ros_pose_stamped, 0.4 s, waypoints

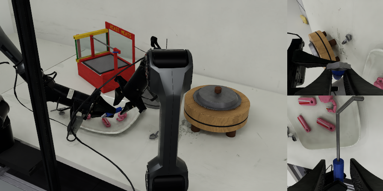R 240 -15 125, -4 53 -85, -25 -83 -50, 33. L 204 1 120, 50 -76 -43, 4 51 -86, 14. Camera -546 -541 711, 76 42 -50, 49 -87 0
right_pose: {position: {x: 0.2400, y: -0.0145, z: 0.1253}, orientation: {x: -0.954, y: 0.116, z: 0.055, w: 0.271}}
right_gripper: {position: 0.0331}
left_pose: {position: {x: 0.2044, y: 0.0013, z: 0.1202}, orientation: {x: -0.109, y: 0.837, z: -0.482, w: 0.234}}
left_gripper: {position: 0.0142}

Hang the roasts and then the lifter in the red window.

right_pose: {position: {x: 0.2543, y: -0.0511, z: 0.1619}, orientation: {x: -0.965, y: 0.088, z: 0.026, w: 0.245}}
right_gripper: {position: 0.0344}
left_pose: {position: {x: 0.2047, y: 0.0018, z: 0.1203}, orientation: {x: -0.107, y: 0.837, z: -0.483, w: 0.234}}
left_gripper: {position: 0.0000}
